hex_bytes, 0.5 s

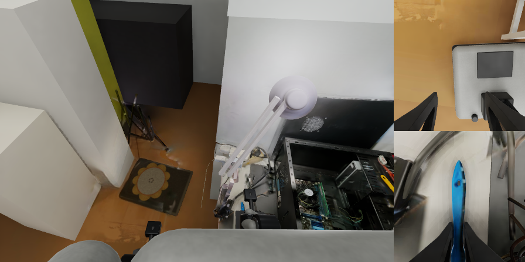R 183 788 277, -1 91 40, 100 3 -5, 13. L -136 742 133, 2 97 26, 100 -1 -4, 50. Base. Camera 803, 0 72 69, 100 0 0

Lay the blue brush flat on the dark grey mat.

80B8028127FD81A800BD080080080080080080070B800800800
